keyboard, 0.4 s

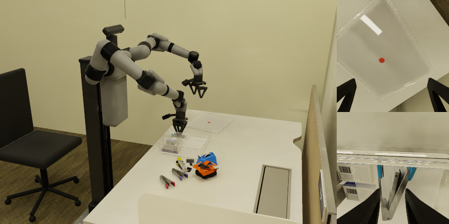R 65 811 1854, -6 98 -17, 35 18 92, 31. L 191 654 2123, 0 100 0, -42 0 91, 89. Camera 850, 0 34 94, 100 0 0

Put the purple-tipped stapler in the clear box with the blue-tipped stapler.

R> r17 z15
